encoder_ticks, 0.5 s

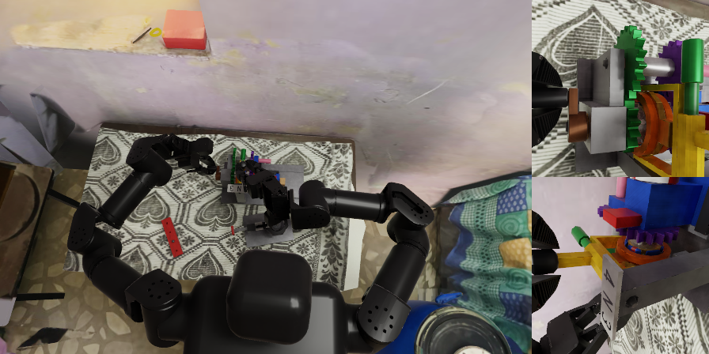R joints -75 -34 84 -123 73 -13 60, 444 101 211, 66 52 -55, -51 84 18, 26. L joints -50 57 -52 -98 8 31 -75, 473 230 83, 0 -47 -88, -100 -2 1, 21. Camera 68 15 1243, 32 1 -95, 6 -100 1
1194,1666,3007,647,2881,1895,2729,26,1480,2696,1460,929,2140,2399,1195,21

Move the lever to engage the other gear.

1107,1770,3019,720,2776,1793,2850,0,1480,2696,1462,929,2140,2398,1194,0
